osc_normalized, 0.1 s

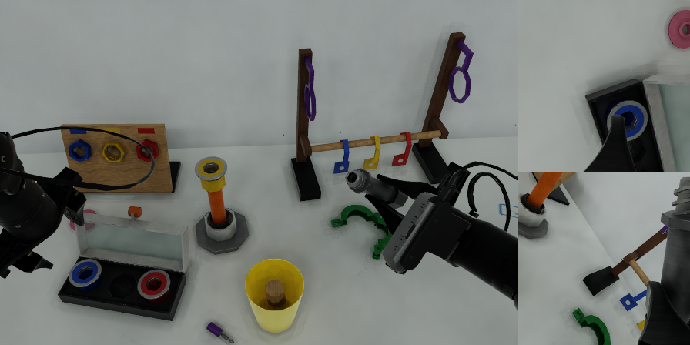R 388 -114 152, 81 56 -15, 49 -52 70, 22. L 361 318 107, 29 6 -96, 85 -47 23, 60. Camera 10 33 579, 70 2 -71, -1 -100 -4

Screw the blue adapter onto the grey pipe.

[0.000, 0.000, 0.000, 0.000, 0.000, 0.000, 1.00, -0.008, -0.018, -0.027, -0.033, 0.060, 0.077, -0.22]
